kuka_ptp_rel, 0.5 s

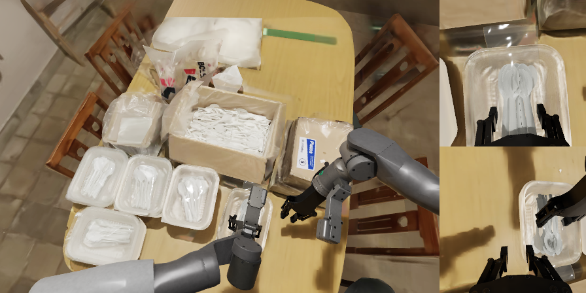R joints 88 78 -118 -93 2 -53 50, 275 -302 109, -20 52 -83, 57 75 33, 26. L joints -64 -5 103 -86 -122 20 66, 309 -190 47, 35 -26 -90, -61 -80 0, 59. Camera 251 -87 803, 39 -14 -91, -33 -94 0

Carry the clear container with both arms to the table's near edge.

R: PTP_REL {A1 -2.51, A2 -3.58, A3 -0.24, A4 0.88, A5 -1.84, A6 1.76, A7 -4.04}
R: GRIP(26.4)
L: PTP_REL {A1 -3.82, A2 0.96, A3 -4.09, A4 -4.53, A5 -5.37, A6 1.45, A7 4.87}
L: GRIP(70.0)
